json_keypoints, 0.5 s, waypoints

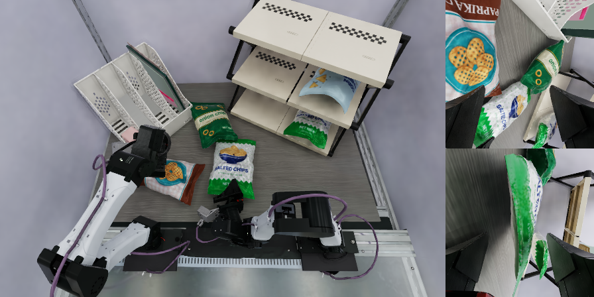R 181 20 55, 94 27 -23, 25 -2 97, 81. L 256 259 207, 61 22 -76, 79 -11 61, 86. Camera -126 32 914, 49 3 -87, 1 -100 -2
{"right": {"points": [68.4, -12.0, 83.4, 168.2, 20.8, 6.5, 193.2, 18.8, 104.3]}, "left": {"points": [182.2, 232.2, 297.7, 297.7, 253.3, 239.2, 214.1, 264.6, 174.6]}}

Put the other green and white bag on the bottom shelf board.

{"right": {"points": [70.3, -12.9, 80.0, 169.7, 20.5, 3.1, 194.5, 19.8, 100.4]}, "left": {"points": [182.2, 232.1, 298.0, 297.7, 253.2, 239.5, 214.2, 264.5, 174.9]}}
